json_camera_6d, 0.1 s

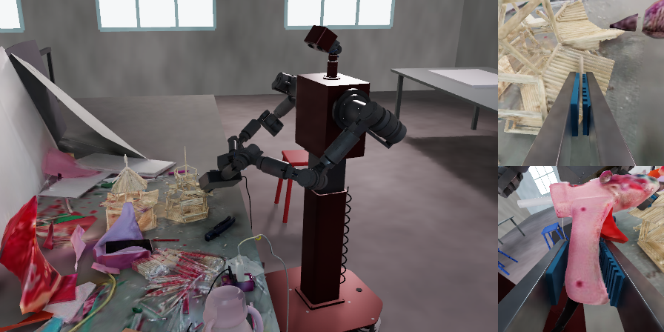R -60 44 2100, 6 56 -83, -95 29 13, 28. L -167 96 1989, -46 36 81, 85 -7 52, 3. Camera 888, 0 -94 -34
{"right": {"position": [-0.060, 0.044, 2.100], "rotation": [-0.313, -0.776, -0.547, -0.948, 0.289, 0.132], "gripper": 0.028}, "left": {"position": [-0.167, 0.096, 1.989], "rotation": [-0.244, -0.931, 0.271, 0.852, -0.073, 0.518], "gripper": 0.003}}

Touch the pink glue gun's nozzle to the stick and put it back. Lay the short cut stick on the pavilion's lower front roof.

{"right": {"position": [-0.060, 0.043, 2.098], "rotation": [-0.302, -0.781, -0.546, -0.951, 0.284, 0.119], "gripper": 0.000}, "left": {"position": [-0.167, 0.096, 1.989], "rotation": [-0.243, -0.931, 0.271, 0.853, -0.072, 0.518], "gripper": 0.000}}
